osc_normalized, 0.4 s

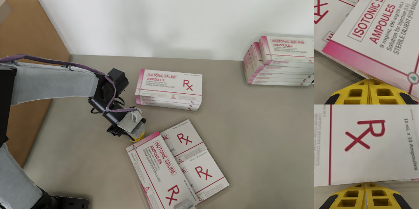R 13 -52 36, 56 30 -77, 51 -86 4, 0. L 219 89 36, -39 -64 -66, -87 49 4, 0. Camera 60 2 560, 47 7 -88, 8 -100 -4

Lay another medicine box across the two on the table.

[-0.048, -0.006, 0.059, 0.028, 0.009, -0.018, 1.00, 0.050, 0.026, 0.030, 0.009, -0.001, -0.014, 1.00]
